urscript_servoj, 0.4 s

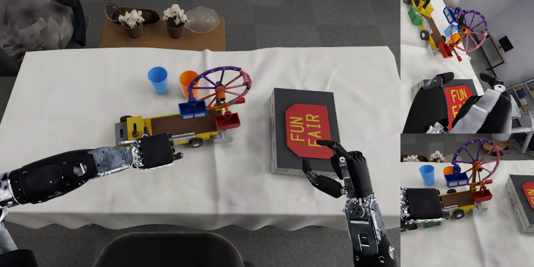R joints 10 -35 -11 -124 14 -5 3, 322 -283 201, 77 60 -22, 51 -38 77, 46, tips 28 7 146, 17 74 142, 2 26 75, -14 30 76, -32 34 79. L joints -72 54 -70 -105 -40 -6 -31, 349 73 104, 29 -10 -95, 16 -97 15, 82, tips -16 -4 142, -7 99 136, 6 33 70, 22 35 69, 39 39 69. Camera 112 -23 772, 42 0 -91, -1 -100 0
servoj([0.1680, -0.6119, -0.1970, -2.1671, 0.2376, -0.0950, 0.0528]) # right
rq_move(138) # right
set_thumb([0.028, 0.007, 0.146]) # right
set_index([0.017, 0.074, 0.142]) # right
set_middle([0.002, 0.026, 0.075]) # right
set_ring([-0.014, 0.030, 0.076]) # right
set_little([-0.032, 0.034, 0.079]) # right
servoj([-1.2483, 0.9466, -1.2220, -1.8334, -0.6928, -0.1111, -0.5457]) # left
rq_move(55) # left
set_thumb([-0.016, -0.004, 0.142]) # left
set_index([-0.007, 0.099, 0.136]) # left
set_middle([0.006, 0.033, 0.070]) # left
set_ring([0.022, 0.035, 0.069]) # left
set_little([0.039, 0.039, 0.069]) # left

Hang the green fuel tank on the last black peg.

rq_move(126) # right
servoj([-1.2540, 0.9089, -1.2723, -1.7906, -0.7957, -0.0979, -0.5453]) # left
rq_move(39) # left
set_thumb([-0.016, -0.003, 0.142]) # left
